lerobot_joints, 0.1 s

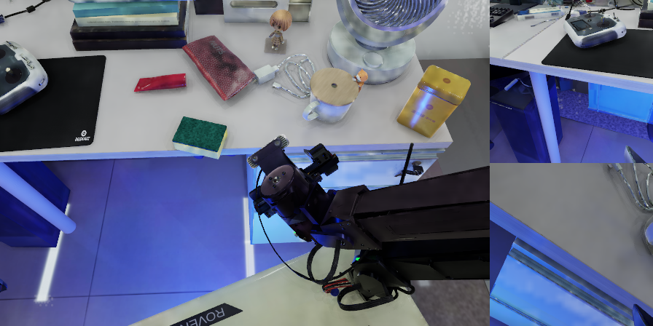R joints 40 62 5 12 46 2, 240 -255 27, 82 -23 -53, 6 -88 47, 87. L joints -3 0 0 -10 -7 3, 235 301 108, 98 5 -21, 4 -100 -6, 87. Camera -38 -58 597, 48 -19 -86, -37 -93 0
{"right_j1.pos": 40.1, "right_j2.pos": 62.2, "right_j3.pos": 5.1, "right_j4.pos": 12.0, "right_j5.pos": 45.7, "right_j6.pos": 2.3, "right_grip.pos": 100, "left_j1.pos": -3.2, "left_j2.pos": 0.0, "left_j3.pos": -0.1, "left_j4.pos": -9.6, "left_j5.pos": -6.5, "left_j6.pos": 3.0, "left_grip.pos": 100}

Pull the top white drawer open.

{"right_j1.pos": 47.4, "right_j2.pos": 89.4, "right_j3.pos": 17.2, "right_j4.pos": 5.3, "right_j5.pos": 56.3, "right_j6.pos": 12.8, "right_grip.pos": 100, "left_j1.pos": -3.2, "left_j2.pos": 0.0, "left_j3.pos": -0.1, "left_j4.pos": -9.6, "left_j5.pos": -6.5, "left_j6.pos": 3.0, "left_grip.pos": 100}
